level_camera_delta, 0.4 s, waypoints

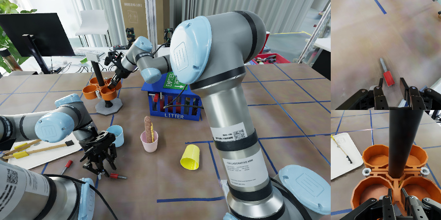R -302 501 726, -66 75 8, 11 -1 99, 22. L -227 612 308, 32 88 -35, -49 -17 -86, 32. Camera 651, -1 68 73, 100 2 0

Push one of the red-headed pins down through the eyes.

R500500500500500500478 L502516500500499500499
